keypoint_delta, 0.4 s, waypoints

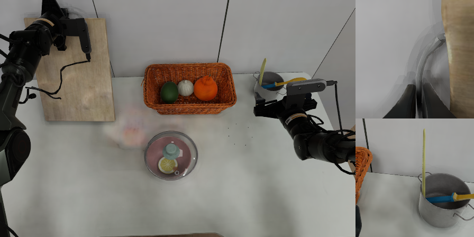R 286 587 473, -7 33 94, 99 -8 10, 99. L -331 454 668, -2 30 95, -5 95 -30, 5. Camera 750, 0 84 55, 100 0 0

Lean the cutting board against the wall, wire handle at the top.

R500500500497500500506499500 L501476495501480507500488502
